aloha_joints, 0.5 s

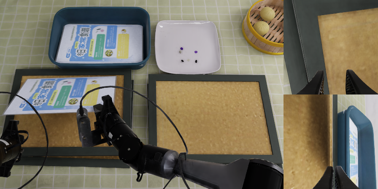R joints 66 106 -66 -91 26 36, 281 121 151, 68 52 -51, 58 4 81, 1. L joints 14 55 -27 -1 44 -69, 189 347 92, 35 10 -93, 93 -11 34, 21. Camera 3 -7 866, 41 1 -91, 2 -100 0
[0.245, 0.964, -0.474, -0.021, 0.762, -1.202, 0.21, 1.153, 1.845, -1.146, -1.584, 0.454, 0.622, 0.01]

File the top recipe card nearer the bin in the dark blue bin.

[0.245, 0.964, -0.474, -0.022, 0.762, -1.202, 0.21, 1.172, 1.693, -1.345, -0.966, 0.589, -0.065, 0.00]
